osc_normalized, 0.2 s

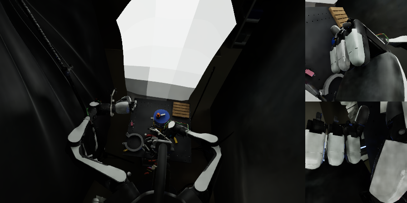R 293 103 37, 10 50 -86, 98 -21 0, 34, tips 38 102 69, 41 42 75, 22 74 4, 36 74 -10, 49 73 -28. L 527 241 211, 72 -25 -65, -12 -96 24, 64, tips 22 -115 86, 21 -25 88, 23 -73 23, 40 -70 13, 57 -68 2. Camera -108 38 1168, 56 4 -83, 11 -99 3

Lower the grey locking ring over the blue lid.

[-0.001, 0.011, -0.076, 0.000, 0.000, 0.000, 0.31, 0.000, 0.000, 0.000, 0.000, 0.000, 0.000, 0.000, 0.000, 0.000, 0.000, 0.000, 0.000, 0.000, 0.000, 0.000, 0.000, 0.000, 0.000, 0.000, 0.000, 0.000, -0.50, 0.000, 0.000, 0.000, 0.000, 0.000, 0.000, 0.000, 0.000, 0.000, 0.000, 0.000, 0.000, 0.000, 0.000, 0.000]
